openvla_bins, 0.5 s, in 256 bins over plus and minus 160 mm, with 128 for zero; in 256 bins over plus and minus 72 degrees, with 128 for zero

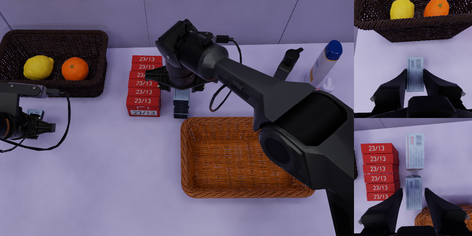R 11 -78 708, 0 23 97, 100 4 -1, 53. L -362 14 703, -6 -1 100, 99 9 6, 35. Camera 685, 0 -47 -88

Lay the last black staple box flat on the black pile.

139 115 87 137 120 124 138 214 89 95 137 120 131 82
